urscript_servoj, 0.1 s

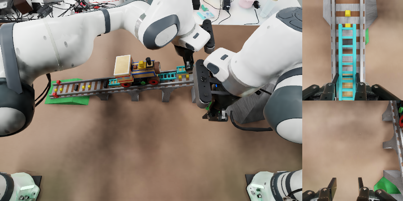R joints 61 -32 -6 -144 1 118 -34, 229 -195 325, 1 13 -99, 100 -2 0, 42. L joints -43 49 -23 -57 6 120 34, 450 -185 253, -1 -35 -94, -100 3 0, 31. Camera -1 -5 847, 45 -3 -89, 0 -100 3
servoj([1.0604, -0.5641, -0.1125, -2.5218, 0.0108, 2.0639, -0.5994]) # right
rq_move(132) # right
servoj([-0.7435, 0.8581, -0.3962, -0.9913, 0.1067, 2.1014, 0.6003]) # left
rq_move(165) # left

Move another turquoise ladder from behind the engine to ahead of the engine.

servoj([-0.7452, 0.8785, -0.3920, -1.0087, 0.1075, 2.1454, 0.6026]) # left
rq_move(255) # left
